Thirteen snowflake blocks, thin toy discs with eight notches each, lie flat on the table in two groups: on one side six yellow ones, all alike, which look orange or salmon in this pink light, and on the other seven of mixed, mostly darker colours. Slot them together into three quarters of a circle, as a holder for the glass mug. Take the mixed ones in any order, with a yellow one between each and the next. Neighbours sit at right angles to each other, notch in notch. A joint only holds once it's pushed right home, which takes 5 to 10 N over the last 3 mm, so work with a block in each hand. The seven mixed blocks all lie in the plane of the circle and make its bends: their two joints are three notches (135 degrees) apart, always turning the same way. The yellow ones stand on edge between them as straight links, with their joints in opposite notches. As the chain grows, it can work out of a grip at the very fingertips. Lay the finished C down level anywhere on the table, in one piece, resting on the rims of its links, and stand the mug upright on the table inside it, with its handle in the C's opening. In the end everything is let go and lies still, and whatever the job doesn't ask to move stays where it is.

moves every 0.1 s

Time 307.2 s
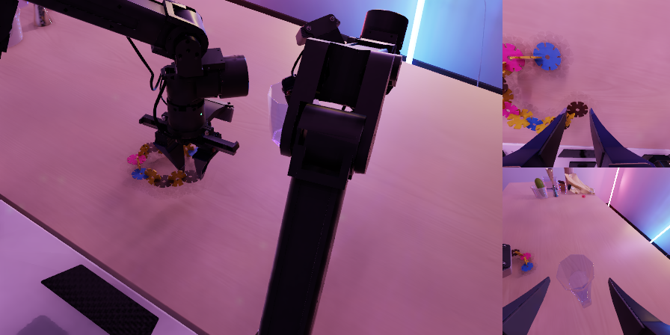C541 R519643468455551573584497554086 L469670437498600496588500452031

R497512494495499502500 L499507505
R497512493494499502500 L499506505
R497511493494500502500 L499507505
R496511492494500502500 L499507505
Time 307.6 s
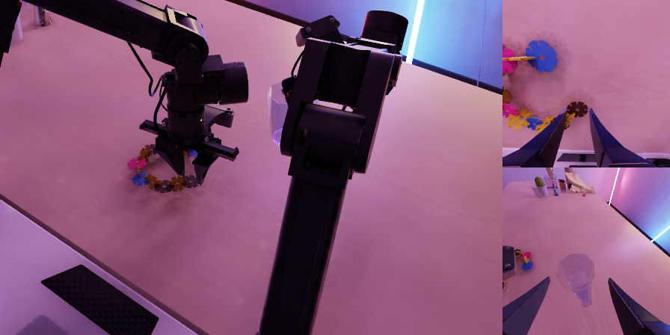C541 R519644468454552572584498554086 L469673437498600496588500452031

R497509494496500502500 L500504505
R498507496497500501500 L500501505
R499503498 L499499505
R500502499 L499499505
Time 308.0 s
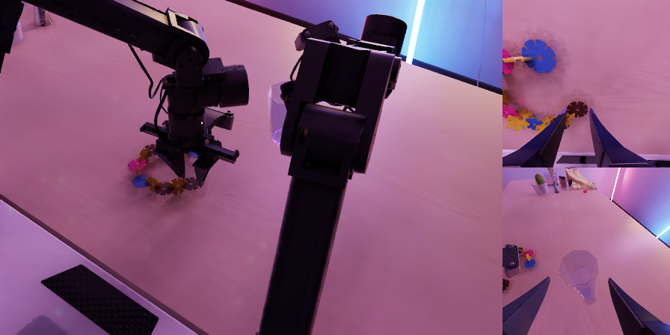C541 R518646466454553571584501555086 L469674437497600496588500452031

L499499505
L499499504
L500499502
hold
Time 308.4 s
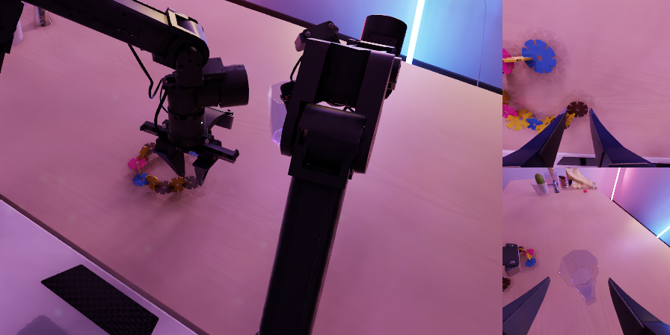C541 R518646466454554571584501555086 L469674438497600497588501452031

hold
hold
R498504503 L500499501500499500515
R496508506 L500500501500499500515
R492510512 L500489500500500500513
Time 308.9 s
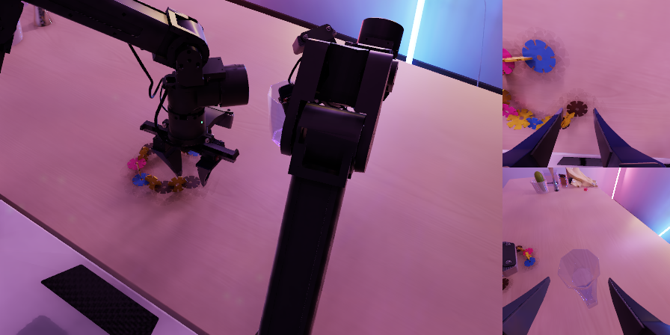C541 R517648467453554570584501555086 L469673438497600497588501453044

R491510516 L500478500
R490509518 L500471500
R491508519 L499470500
R492506517 L489473505
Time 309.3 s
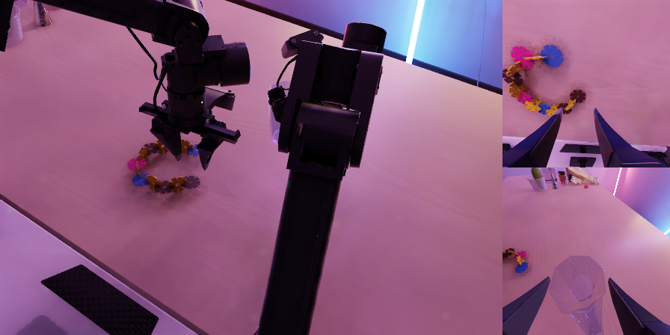C541 R513653473453555569583501555086 L469664438498600498588501453045

R494505514 L480474511
R496503511 L472481517
R497501510 L468490520
R497501509 L466496520
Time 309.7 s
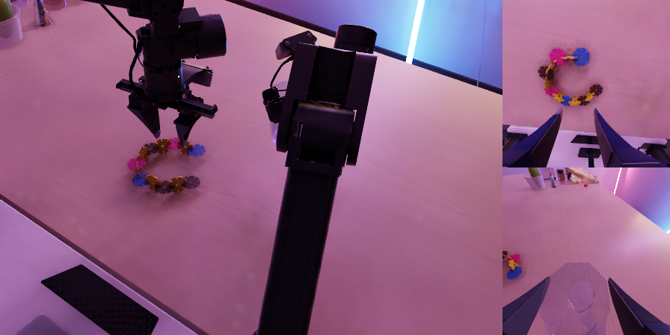C541 R511656477453555570584501555086 L459657445497600498589501454045

R497499507 L477498514
R499498504 L478497514
R501496503 L474497517
R501496503 L468495521
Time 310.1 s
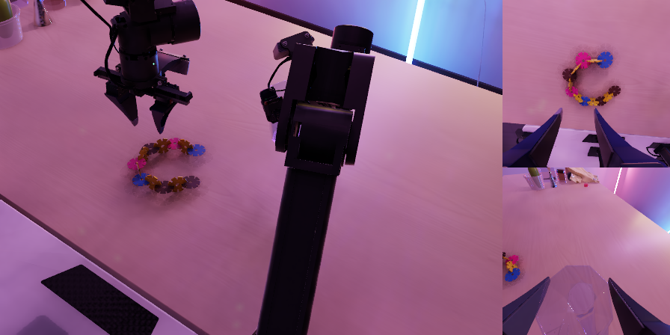C541 R510656477453555570584501555086 L449655452497600498589501454045

R501497502 L477497514
R501497502501501500460 L478497512
R501498501501500500460 L474497515
R500499501501500500460 L468496520
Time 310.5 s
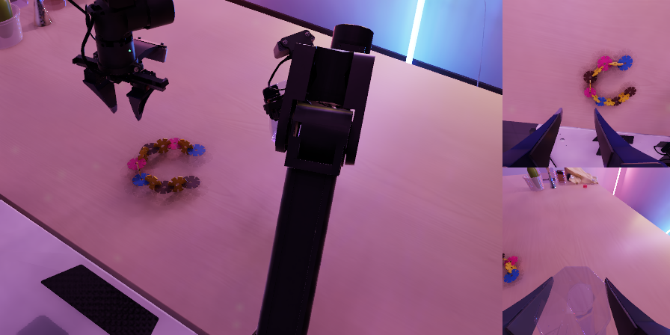C541 R510656478454554570584501554076 L440654459498600498589501454045

R500499500501500500460 L477498513
R500491500501500500460 L478498512
R500485500 L474497515
R500479500 L468496520
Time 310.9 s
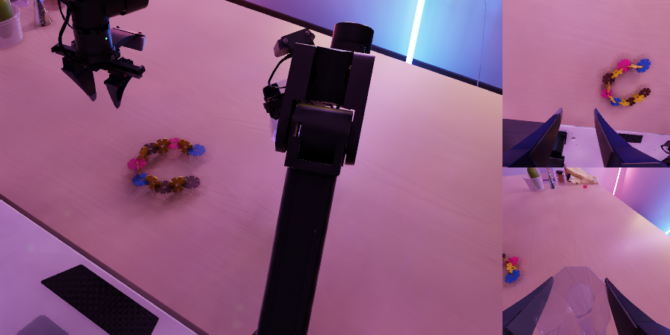C541 R510655478454554570584501554076 L430652466498600498589501455045

R500480500 L478498513
R499480499 L479498512
R498480498 L475497515
R498477498 L468496519
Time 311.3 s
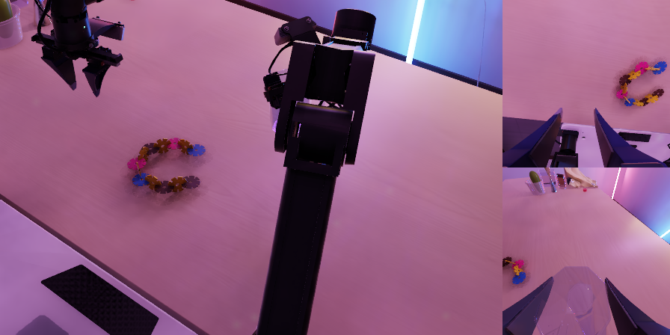C541 R510649478454554570584501554076 L420651473498600498589501455045

R498480499 L478498513
R491482496500497500490 L480497513
R485483493500495500490 L476496517
R480480490501494500490 L470495521
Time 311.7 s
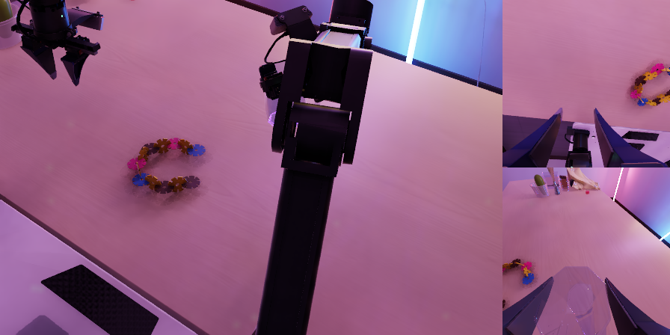C541 R508644477452555569583502556076 L410649479498600498589501455045

R484482493502495500490 L480497514
R477489489501493500490 L492500505
R469496484500491500490
R465496483500490501490 L502501500
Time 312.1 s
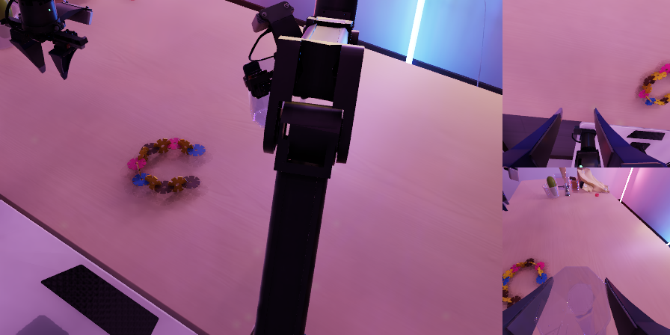C541 R499642473447555565578501562076 L405649482497600498588501453045

R464494483501489501490 L502501499
R465494482501489501490 L502501499
R467495483501490500490 L502501500
R465495483501489501490
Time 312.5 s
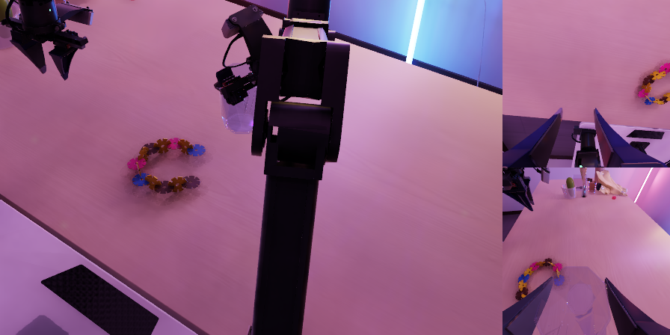C541 R487641468440555558570501571076 L406649482498600497588500453045

R464496482501489501490
R467496483501489501490
R466495482501489501490
R465495481501489501490
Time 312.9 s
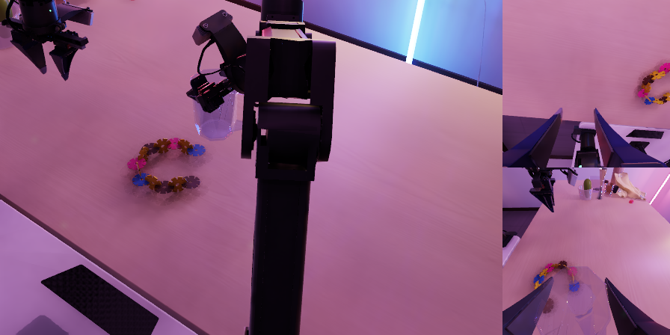C541 R475641462433554551561501579076 L406649482498600497588500453045

R467495482501490501490
R469496484501490501490
R474497486501492500490
R477497486500492501490
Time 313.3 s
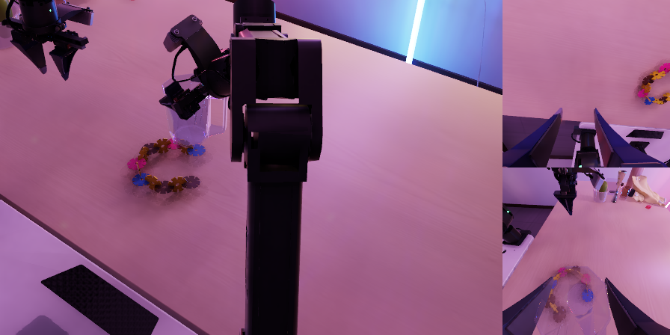C541 R464641458428554544553501585076 L406649482498600497588500453045

R481496488500493501490
R485496490500495501490
R490496492501496501490
R492499494501497501490
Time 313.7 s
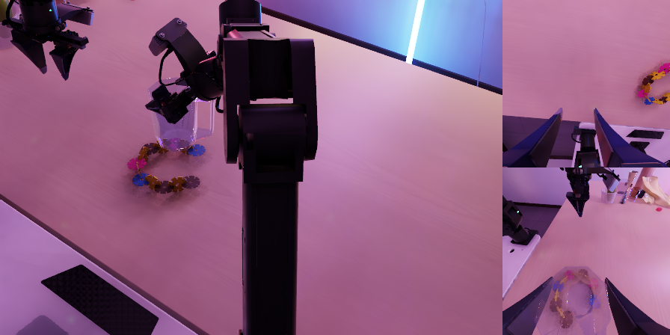C541 R459641455426554540549501587076 L406649482498600497588500453045

R494501495501497501490
R492502495501497501490
R492502495501497501490
R492502496501497501490
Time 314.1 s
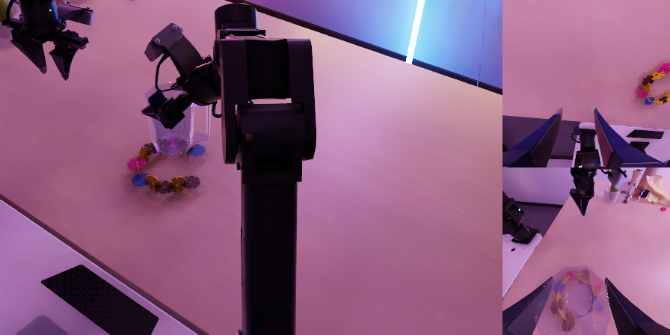C541 R457643454426554539547501588076 L406649482498600497588500453045

R493502497501497501490
R495501497
R497500497
R498500497
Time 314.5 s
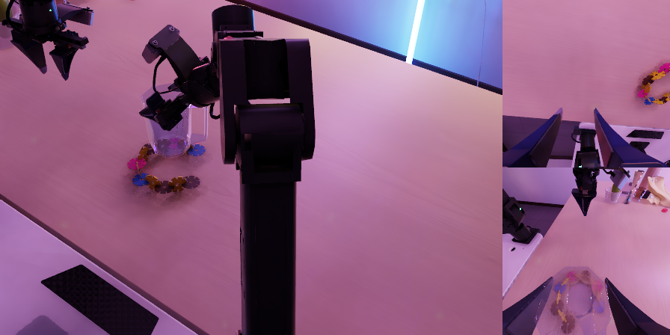C541 R457643454426554539547500589076 L406649482498600497588500453045

R498500498
R498500498
R497499498
R498500498
hold
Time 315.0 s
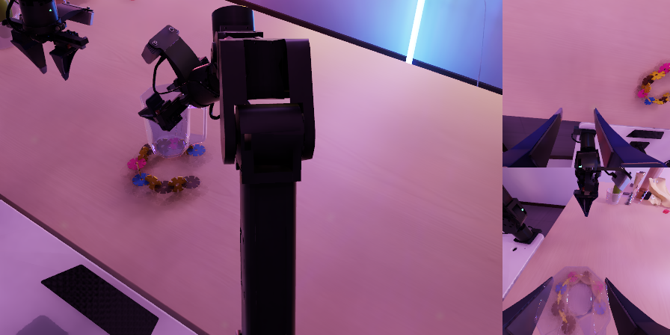C541 R456643453425554538545501589076 L406649482498600497588500453045

hold
hold
hold
R499502499
R499504497500499500490
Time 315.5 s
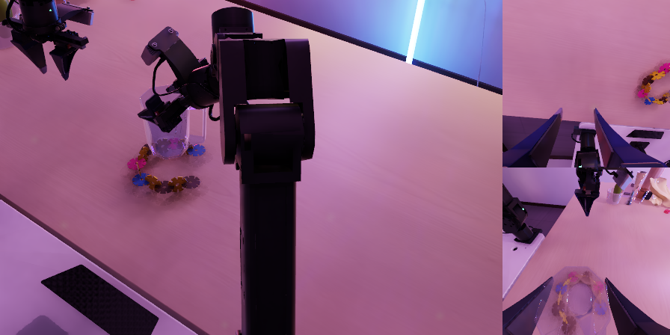C541 R456644453424553538545501589076 L406649482498600497588500453045

R499508497
R499510498501498500490
R499513499
R500515500
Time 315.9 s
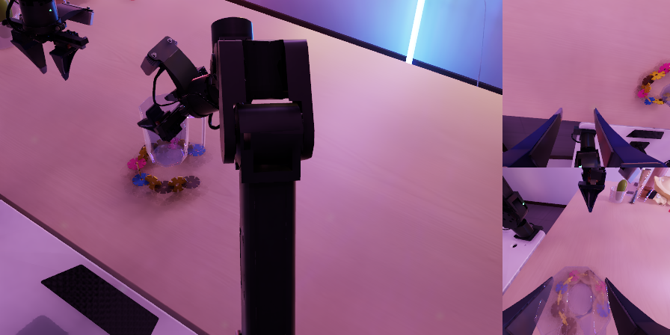C541 R455648452424553536543500590076 L406649482498600497588500453045

R500516501
R500516501
R501513501
R501510501
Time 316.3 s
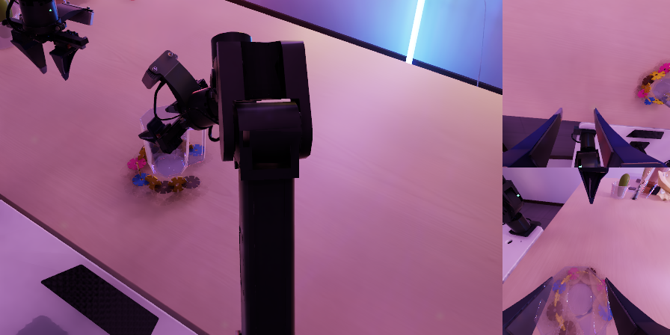C541 R455653452424553536543500590076 L406649482498600497588500453045

R501509501
R502509501
R502506500
R502503501
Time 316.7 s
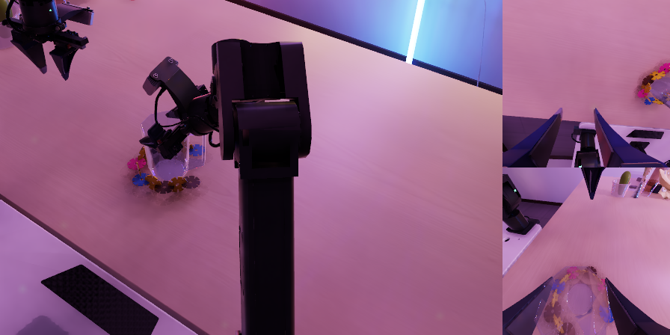C541 R455656452424553536543500590076 L406649482498600497588500453045

hold
hold
R502500500500501500514
R502500500500501500512
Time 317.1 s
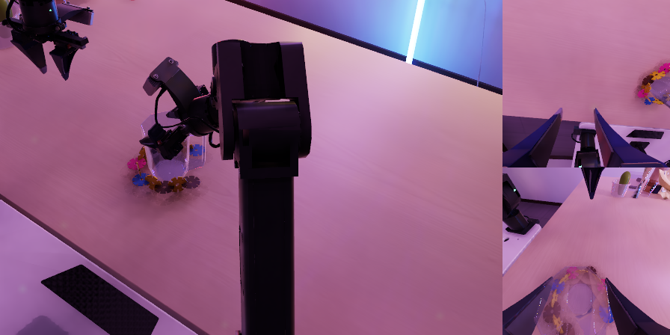C541 R455656452423553537543500590081 L406649482498600497588500453045

R501500500499501500511
hold
hold
hold
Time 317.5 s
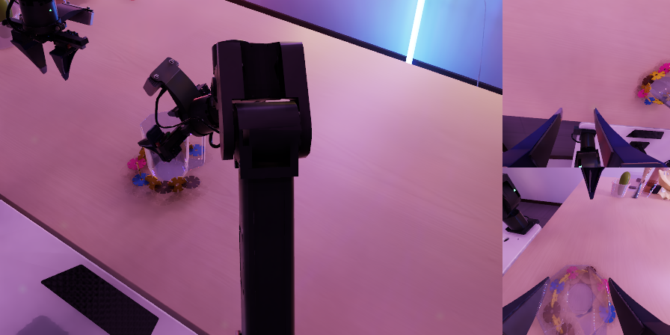C541 R455656452423553537543500590087 L406649482498600497588500453045

hold
R509495497
R516489493
R520485490
